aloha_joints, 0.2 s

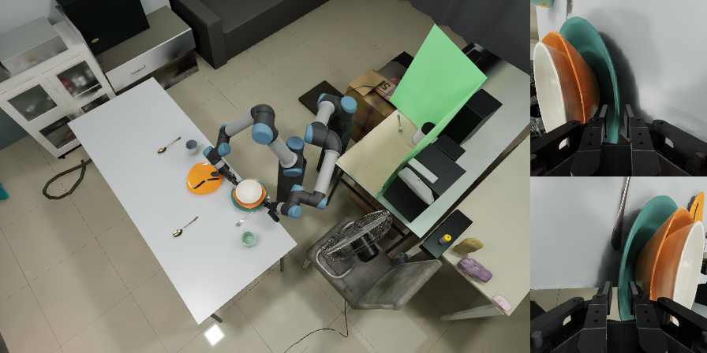R joints -240 -160 -34 -93 -317 22, -141 624 40, 74 20 -65, 62 17 76, 19. L joints -136 -63 111 -92 -65 -67, 104 677 41, -75 -13 -64, 63 11 -77, 19. Camera -797 1162 2086, 35 -29 -89, -64 -77 -1
[-2.380, -1.107, 1.931, -1.614, -1.136, -1.170, 0.22, -4.188, -2.791, -0.594, -1.627, -5.540, 0.389, 0.23]

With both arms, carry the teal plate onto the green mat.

[-2.380, -1.107, 1.932, -1.614, -1.136, -1.170, 0.21, -4.190, -2.791, -0.592, -1.626, -5.543, 0.388, 0.23]
